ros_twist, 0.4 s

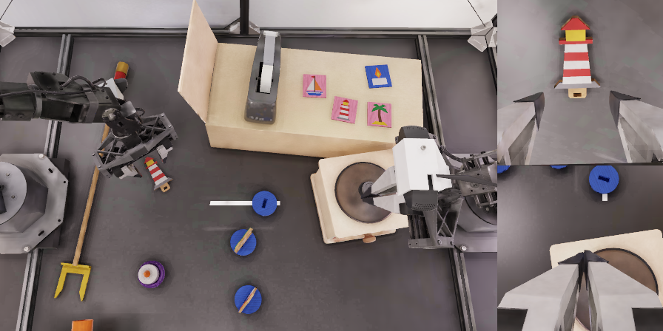R -39 -190 251, 0 57 -82, 100 1 1, 0. L 72 194 58, -16 -11 -98, 54 -84 1, 49. Camera -161 4 795, 30 -1 -95, 0 -100 1

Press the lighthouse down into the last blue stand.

right_twist: {linear: {x: 0.000, y: 0.000, z: 0.000}, angular: {x: 0.00, y: 0.00, z: 0.00}}
right_gripper: {position: 0.000}
left_twist: {linear: {x: 0.000, y: 0.001, z: 0.001}, angular: {x: 0.00, y: 0.00, z: 0.00}}
left_gripper: {position: 0.048}
